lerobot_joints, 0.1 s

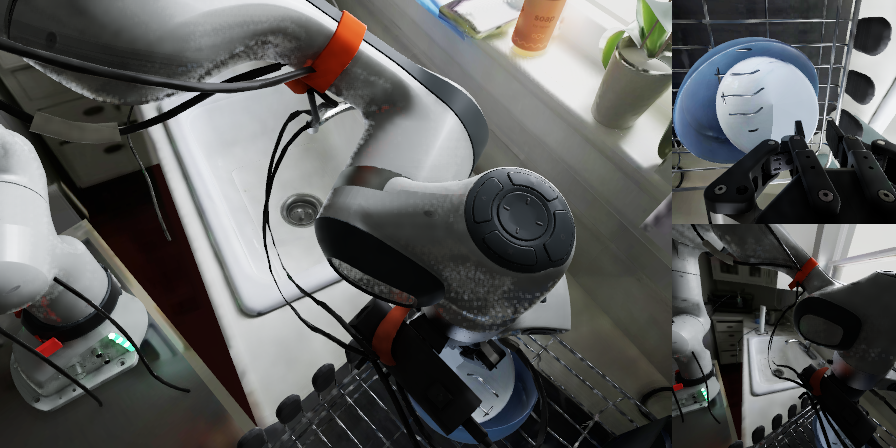R joints -20 4 -39 -124 19 127 -66, 319 -446 370, 18 9 -98, 5 99 10, 28. Camera 64 -514 932, 40 41 -82, 72 -70 0
{"j1.pos": -20.0, "j2.pos": 3.8, "j3.pos": -39.2, "j4.pos": -124.1, "j5.pos": 18.6, "j6.pos": 127.0, "j7.pos": -66.0, "grip.pos": 32}

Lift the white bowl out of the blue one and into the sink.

{"j1.pos": -19.3, "j2.pos": 2.3, "j3.pos": -39.0, "j4.pos": -127.7, "j5.pos": 19.0, "j6.pos": 131.8, "j7.pos": -66.1, "grip.pos": 31}
